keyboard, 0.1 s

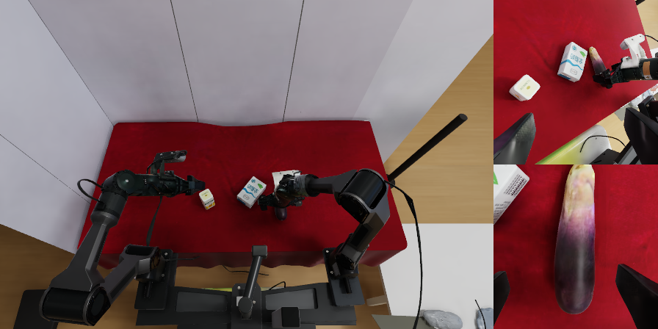R 116 959 400, -3 99 16, 99 1 13, 99. L -172 743 370, 60 73 34, 80 -54 -25, 83. Camera 1013, 0 86 51, 100 0 0

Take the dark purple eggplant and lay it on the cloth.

R> f3 L> x1
